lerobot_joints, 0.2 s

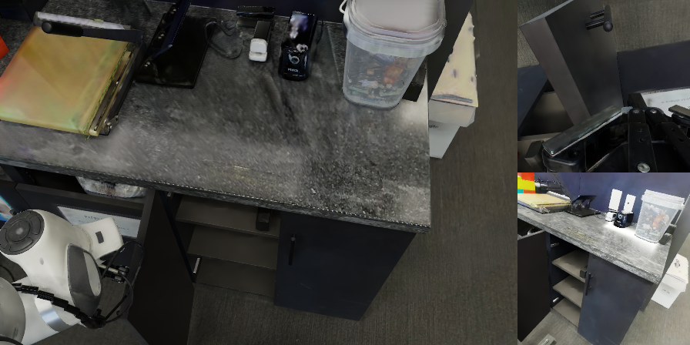R joints 61 47 -20 -112 12 165 42, 494 397 206, 20 -2 -98, 11 99 0, 0. Camera 228 6 1110, 54 14 -83, 24 -97 0
{"j1.pos": 61.4, "j2.pos": 47.1, "j3.pos": -19.6, "j4.pos": -112.1, "j5.pos": 12.3, "j6.pos": 164.8, "j7.pos": 41.9, "grip.pos": 0}

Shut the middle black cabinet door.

{"j1.pos": 61.0, "j2.pos": 46.7, "j3.pos": -19.5, "j4.pos": -112.7, "j5.pos": 12.4, "j6.pos": 165.2, "j7.pos": 41.4, "grip.pos": 0}
